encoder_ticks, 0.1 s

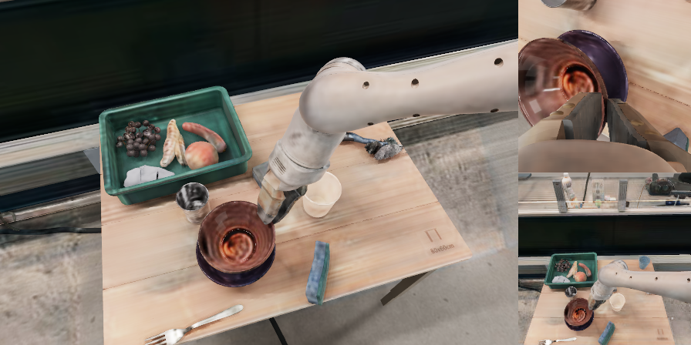R joints -15 40 61 95 -17 53 -146, 467 53 129, -10 41 -91, 20 -88 -42, 6. Camera 188 164 736, 53 -18 -83, -32 -95 0
1875,2506,2744,3133,1853,2652,388,6

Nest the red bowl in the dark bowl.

1883,2506,2743,3131,1849,2648,399,0
